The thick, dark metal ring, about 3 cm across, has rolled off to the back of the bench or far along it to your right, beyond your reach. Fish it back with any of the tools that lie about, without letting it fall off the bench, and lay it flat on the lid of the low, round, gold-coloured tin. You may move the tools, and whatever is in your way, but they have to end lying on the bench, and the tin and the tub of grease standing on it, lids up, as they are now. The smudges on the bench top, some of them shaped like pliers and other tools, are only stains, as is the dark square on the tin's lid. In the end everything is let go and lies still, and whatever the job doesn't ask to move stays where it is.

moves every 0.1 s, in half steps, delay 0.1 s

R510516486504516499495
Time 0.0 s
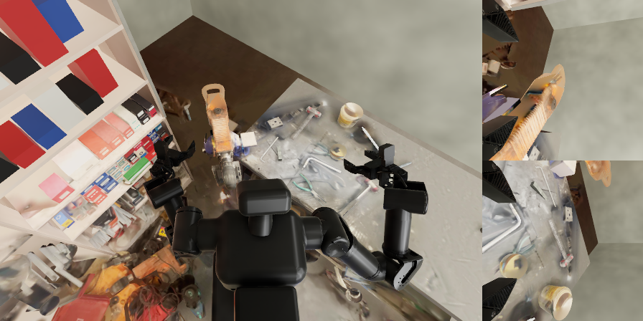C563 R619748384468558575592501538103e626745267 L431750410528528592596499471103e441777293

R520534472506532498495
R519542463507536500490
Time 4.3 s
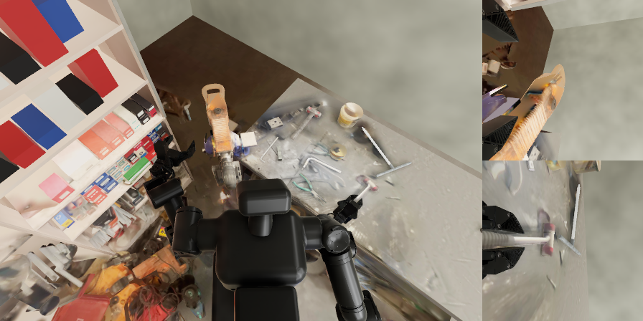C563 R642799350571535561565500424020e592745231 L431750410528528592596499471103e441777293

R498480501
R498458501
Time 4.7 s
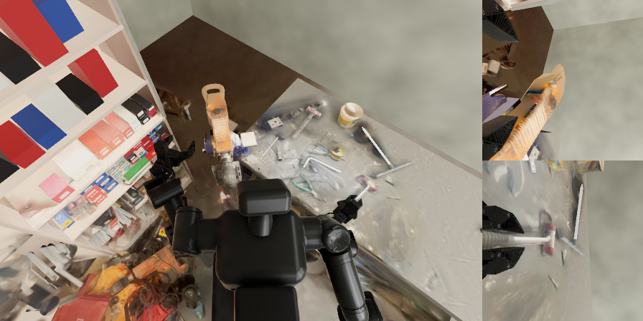C563 R641797349571538560565499424020e593742230 L431750410528528592596499471103e441777293

R506446506505500497490e535472498
R503470508504498495490
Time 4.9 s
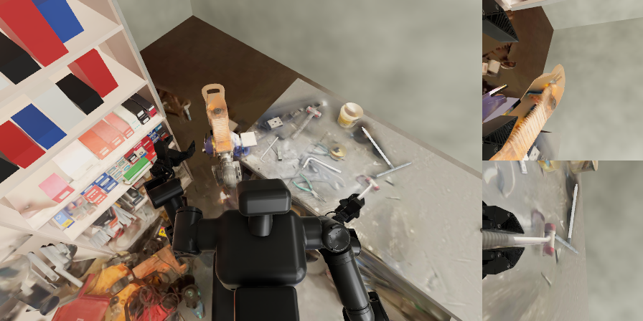C563 R641792349571538560564500423020e596739229 L431750410528528592596499471103e441777293

R503484505
R504484507
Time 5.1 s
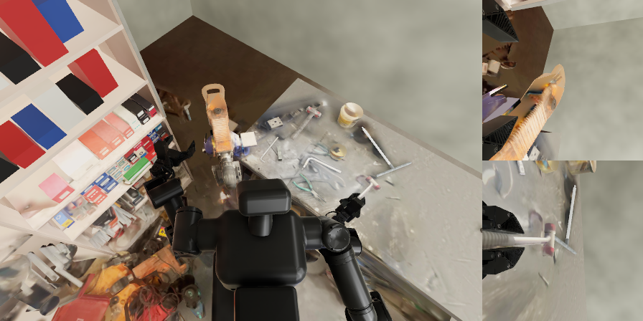C563 R641791349571537560565499424020e597738229 L431750410528528592596499471103e441777293

R503484505
R503484505
R503486505
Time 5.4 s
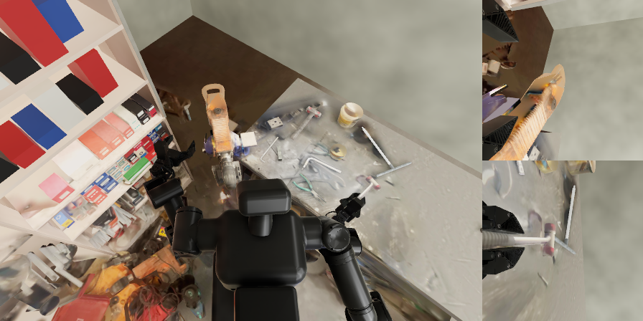C563 R641790349571537560565499424020e597738229 L431750410528528592596499471103e441777293

R502490503
R501494504
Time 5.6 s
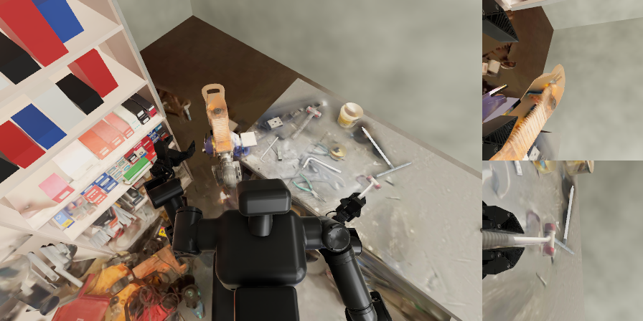C563 R642789349571536560565500424020e597738229 L431750410528528592596499471103e441777293

R499496503
hold
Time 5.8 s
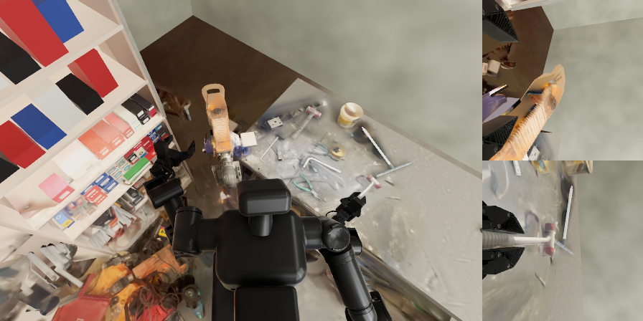C563 R642789350571536560565500424020e597738229 L431750410528528592596499471103e441777293

hold
hold
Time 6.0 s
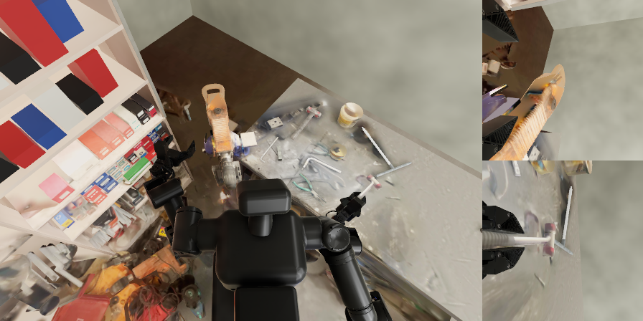C563 R642789350571536560565500424020e597738229 L431750410528528592596499471103e441777293

hold
R528500488
R557502477498504501490
R564504470497506499490
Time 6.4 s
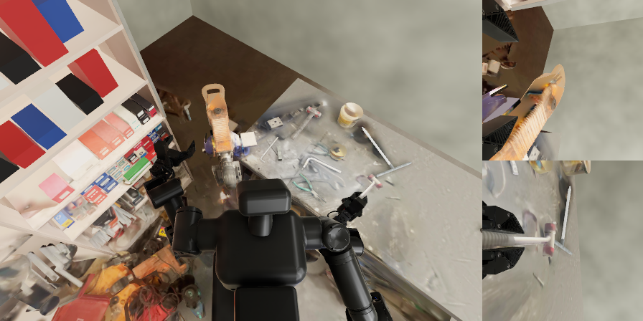C563 R645788349571536561565501424020e598737229 L431750410528528592596499471103e441777293

R561502472499506498490
R566504469498506501490
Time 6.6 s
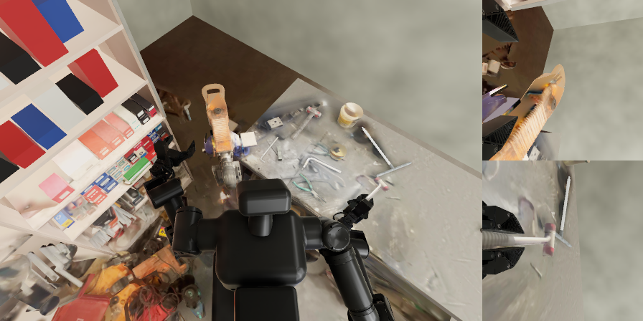C563 R651788346572536559563500423020e598735228 L431750410528528592596499471103e441777293

R573506466498506501490e517476496
R548502475e516480499
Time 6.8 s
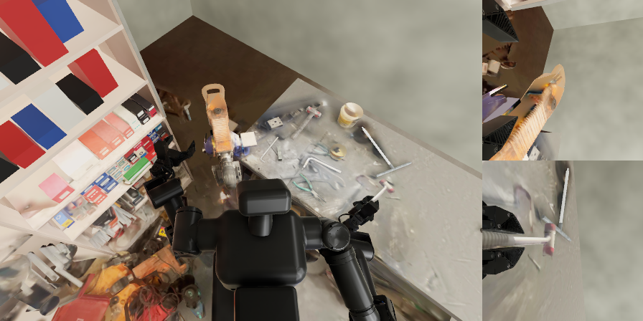C563 R657789344573537558562501421020e599733227 L431750410528528592596499471103e441777293

R546502479497504499490
R557504474
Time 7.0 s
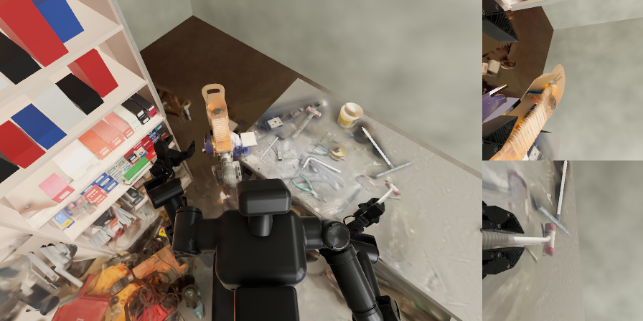C563 R662789342574537557561501421020e601731227 L431750410528528592596499471103e441777293

R573502466499506498490
R548502475499506498490
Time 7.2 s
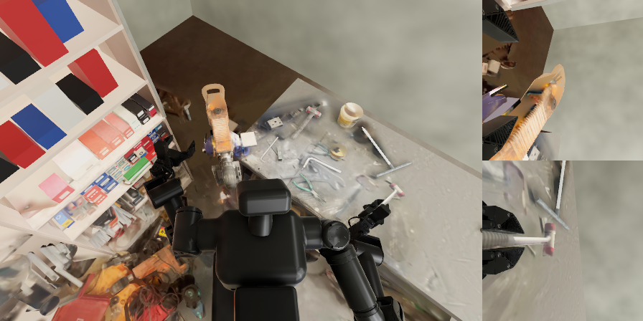C563 R668789339574537556560501420020e601730227 L431750410528528592596499471103e441777293

R548502478497506499490
R560504475
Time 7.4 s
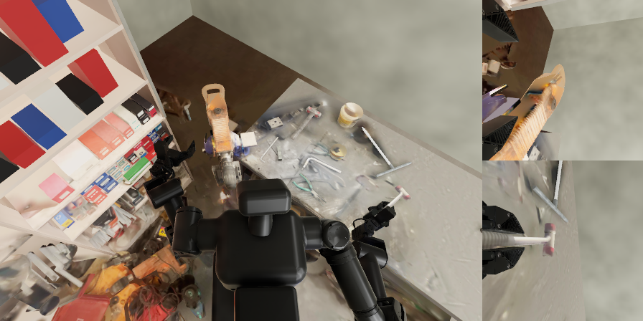C563 R673789337575537554558500419020e602730227 L431750410528528592596499471103e441777293

R573502466497506499490
R548502475
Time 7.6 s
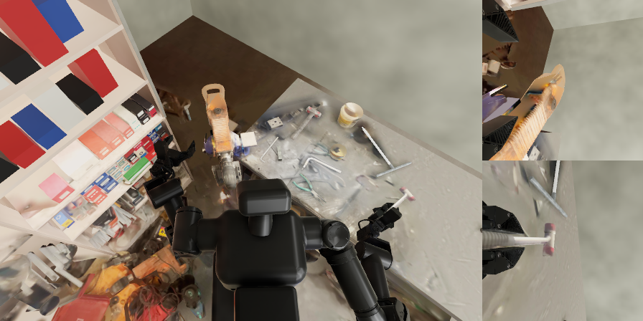C563 R679789335576537553557500418020e603729227 L431750410528528592596499471103e441777293

R548500478500504500490
R560504475501504502490
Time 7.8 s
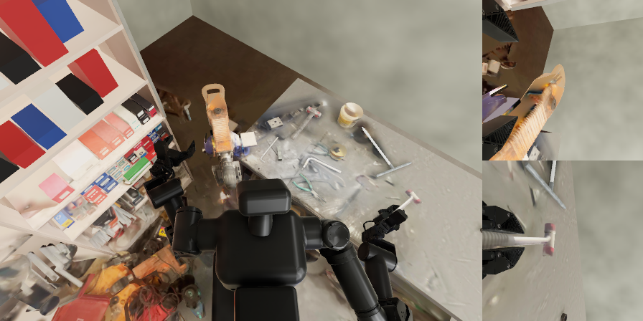C563 R683789333576538552556500417020e604728228 L431750410528528592596499471103e441777293

R575500465499508498490
R548498478
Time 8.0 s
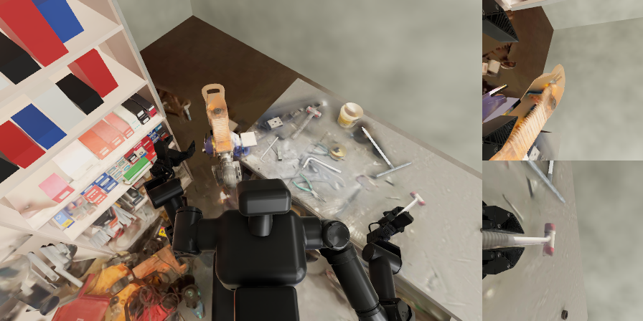C563 R690790330577538551555500416020e605728228 L431750410528528592596499471103e441777293

R547500481500504500490
R560504475499504503490
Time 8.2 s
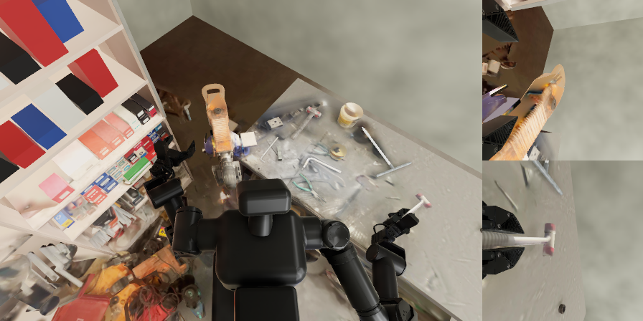C563 R694789329578538550554500416020e606728229 L431750410528528592596499471103e441777293

R575500465498508501490
R549498477e502512506
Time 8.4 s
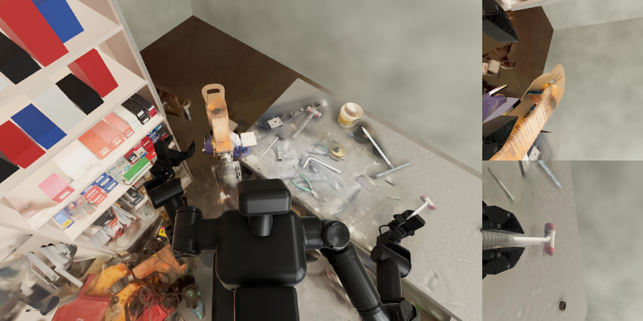C563 R700790326578539549553500415020e607728229 L431750410528528592596499471103e441777293

R547498481e501514509
R562500474500506500490
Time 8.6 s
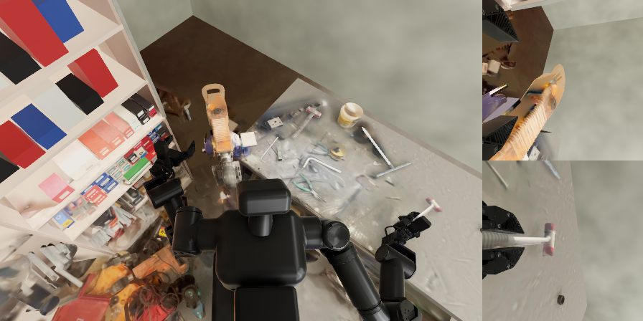C563 R704790325579539548552500415020e608729230 L431750410528528592596499471103e441777293

R577500461500510500490
R548500478
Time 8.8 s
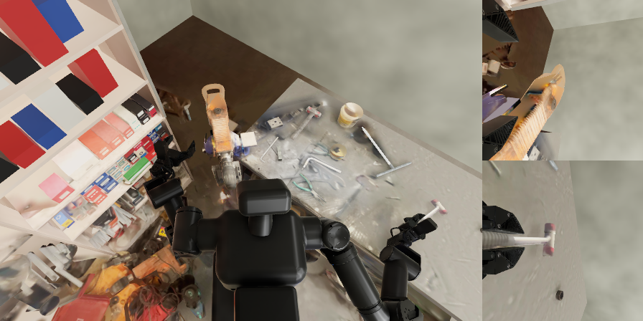C563 R711790321580539546550500413020e609730231 L431750410528528592596499471103e441777293

R546498479500504500490
R560502475500506500490
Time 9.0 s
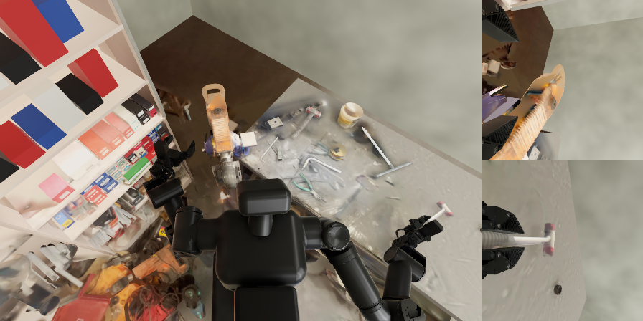C563 R715790320580539545549500413020e610730233 L431750410528528592596499471103e441777293

R575498465500508500490
R548500478
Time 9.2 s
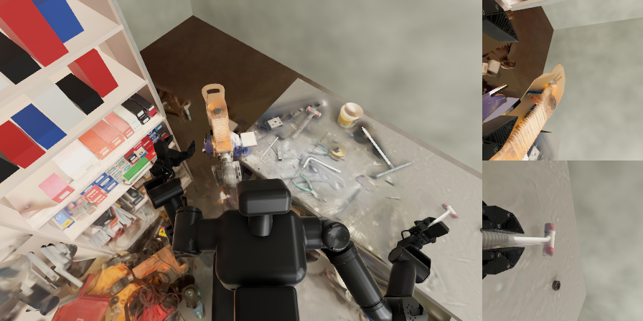C563 R722790317581539544548500412020e612730234 L431750410528528592596499471103e441777293

R548498478500504500490
R560502475500506500490
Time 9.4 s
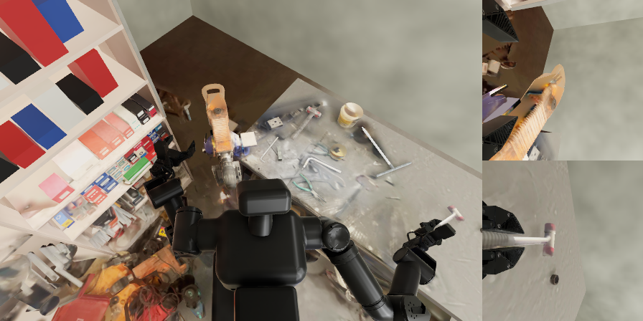C563 R726790316581539543547500412020e614730236 L431750410528528592596499471103e441777293

R575498465500508500490
R548498478
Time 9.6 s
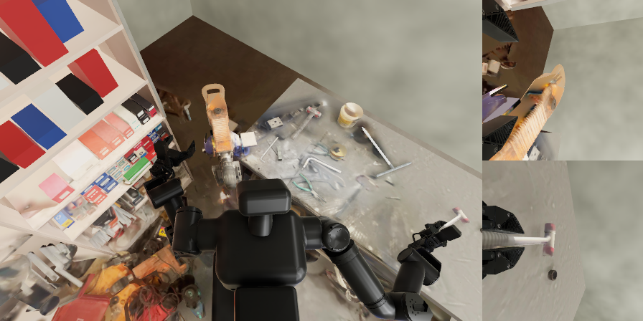C563 R732790313582539542545500411020e616731238 L431750410528528592596499471103e441777293

R548498478500506500490e512512521
R560502475e520516530
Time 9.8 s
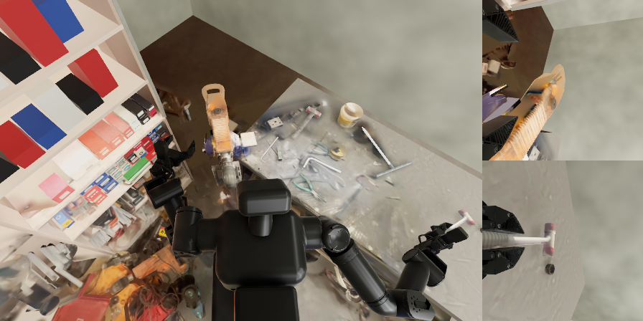C563 R737790311582540541544500410020e618731240 L431750410528528592596499471103e441777293

R573498466502508499490
R549496477500506500490
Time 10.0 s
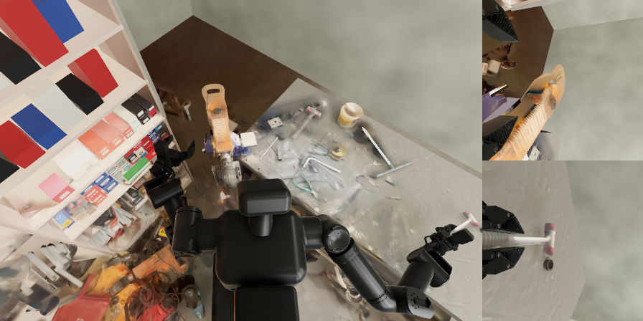C563 R743791309583540539543500410020e620733243 L431750410528528592596499471103e441777293

R546500479501506502490
R558502476
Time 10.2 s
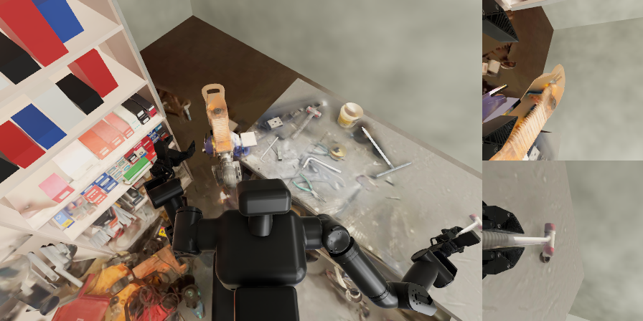C563 R748791307583540538542499409020e622733246 L431750410528528592596499471103e441777293

R562502471500506500490
R545502477500506500490
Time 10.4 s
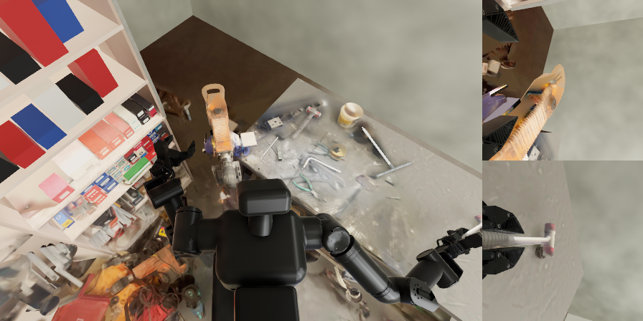C563 R754791304584540537541500409020e625733250 L431750410528528592596499471103e441777293

R537502483
R533502485501504502490
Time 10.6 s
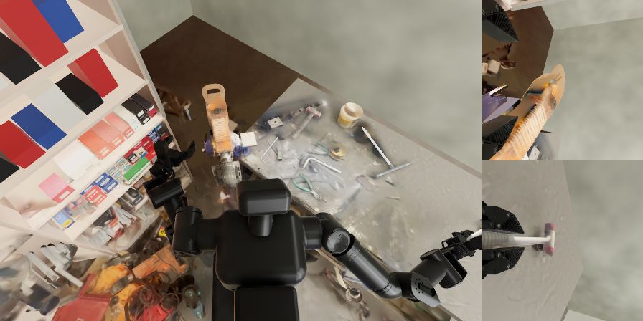C563 R758791303584540536539500408020e627733254 L431750410528528592596499471103e441777293

R529502483
R524502489
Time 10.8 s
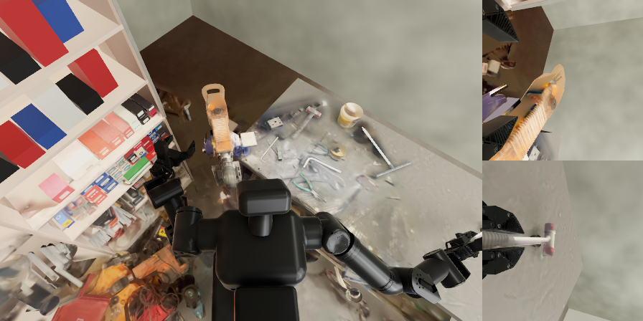C563 R761791301585540535538500408020e629733257 L431750410528528592596499471103e441777293

R519502490
R518500491500504500490
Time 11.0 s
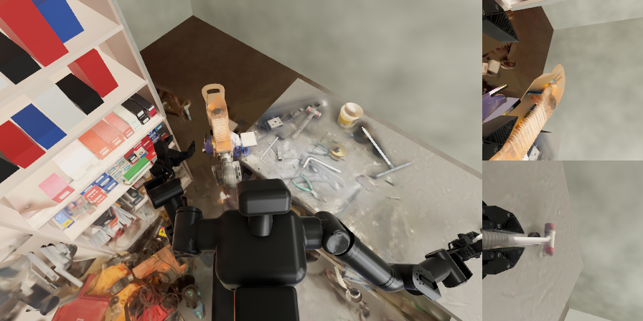C563 R763791301584541535538500408020e630733260 L431750410528528592596499471103e441777293

R514500493
R511500495
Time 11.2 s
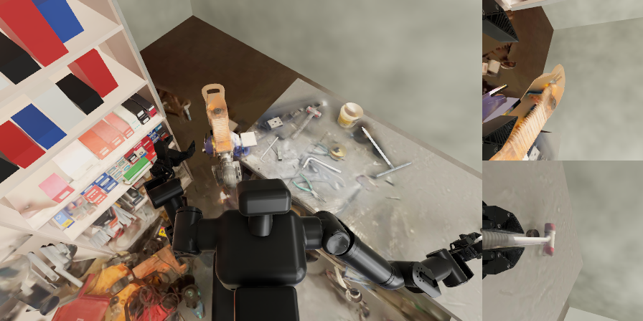C563 R765791300585541534537500407020e631733262 L431750410528528592596499471103e441777293

R512502492
R513500491
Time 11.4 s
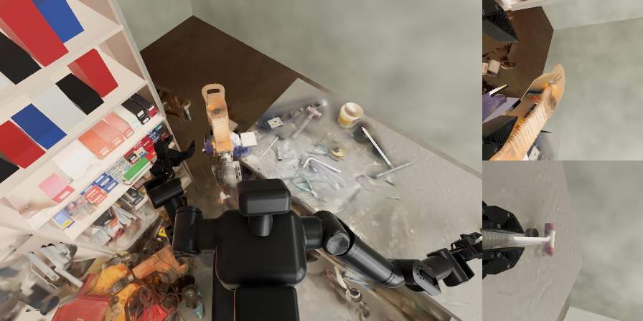C563 R766791300585541534537500407020e632733264 L431750410528528592596499471103e441777293

R510498493
R507498496
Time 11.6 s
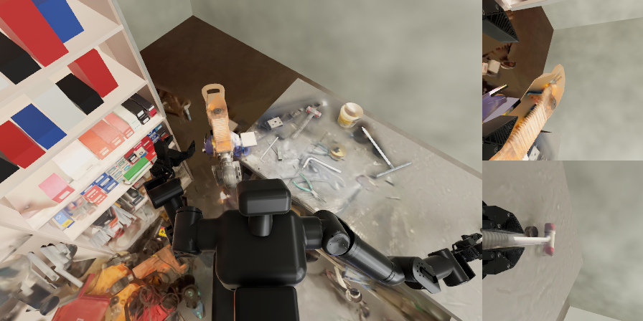C563 R767792299585541534537500407020e632733266 L431750410528528592596499471103e441777293

R503500498
hold
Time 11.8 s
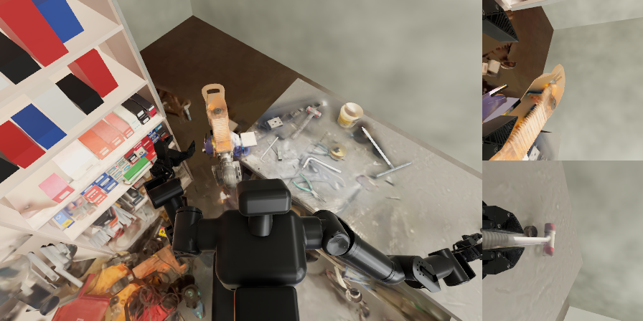C563 R767792299585541534537500407020e633733266 L431750410528528592596499471103e441777293

hold
R502498496
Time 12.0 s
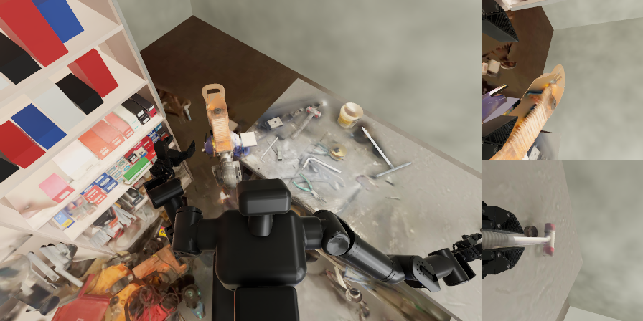C563 R767792299585541534537500407020e633733267 L431750410528528592596499471103e441777293

hold
hold
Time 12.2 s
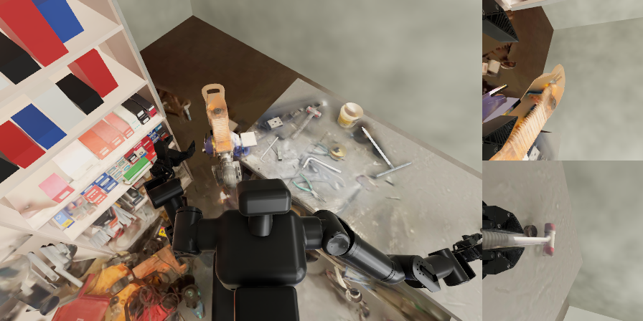C563 R767792299585541534537500407020e633733267 L431750410528528592596499471103e441777293

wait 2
R507514493
R514528486
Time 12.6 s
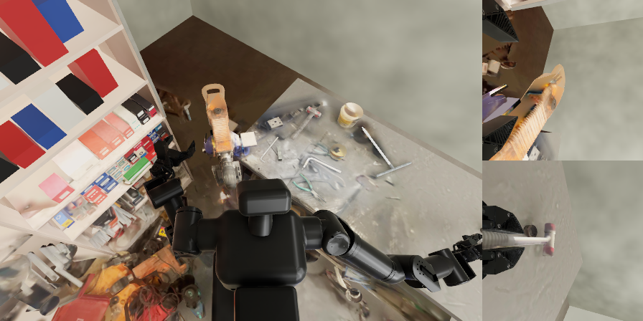C563 R768792298585540534537500407020e633734269 L431750410528528592596499471103e441777293

R504532488
R492526498503506501490
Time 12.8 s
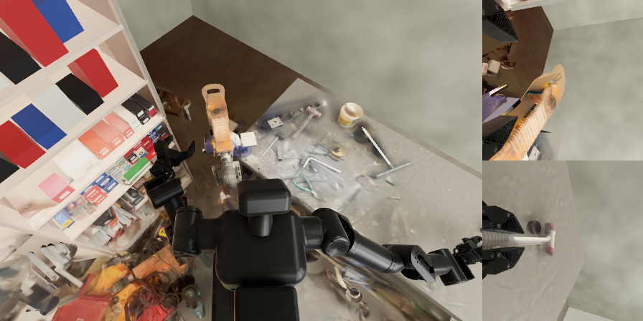C563 R769795296585541534538499407020e635735276 L431750410528528592596499471103e441777293

R471518503e472514411
R453510498
